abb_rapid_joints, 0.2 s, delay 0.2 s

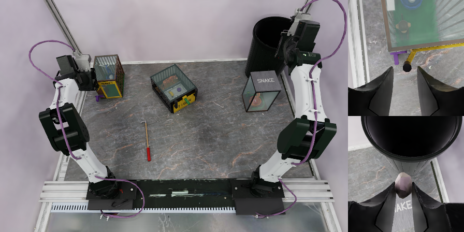R joints -12 97 99 -29 1 0, 481 -411 332, 88 -19 -43, -21 -98 0, 22. L joints 19 106 85 -27 16 16, 464 427 158, 70 -4 -71, -5 -100 1, 34. Camera -176 1 949, 50 4 -86, 0 -100 -4
T_ROB_R: MoveAbsJ [-11.9,96.6,99.0,-28.8,0.7,-0.5], vmax, fine, tool0;
T_ROB_R: g_MoveTo 21.7;
T_ROB_L: MoveAbsJ [18.9,105.8,85.2,-27.3,15.7,15.6], vmax, fine, tool0;
T_ROB_L: g_MoveTo 33.7;

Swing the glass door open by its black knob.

T_ROB_R: MoveAbsJ [-13.5,109.0,114.2,-26.8,0.3,-0.4], vmax, fine, tool0;
T_ROB_R: g_MoveTo 0.0;
T_ROB_L: MoveAbsJ [18.0,108.1,83.0,-22.7,15.2,15.0], vmax, fine, tool0;
T_ROB_L: g_MoveTo 29.9;
